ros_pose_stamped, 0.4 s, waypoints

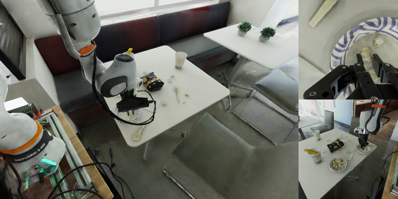R 396 -36 28, -3 1 -100, -90 44 3, 23. Camera 176 -430 646, 44 49 -75, 75 -67 1
pose: {position: {x: 0.3961, y: -0.0355, z: 0.0276}, orientation: {x: 0.527, y: -0.850, z: -0.011, w: 0.010}}
gripper: {position: 0.0227}

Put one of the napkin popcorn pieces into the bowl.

pose: {position: {x: 0.3969, y: -0.0339, z: 0.0262}, orientation: {x: 0.525, y: -0.851, z: -0.001, w: 0.001}}
gripper: {position: 0.0223}
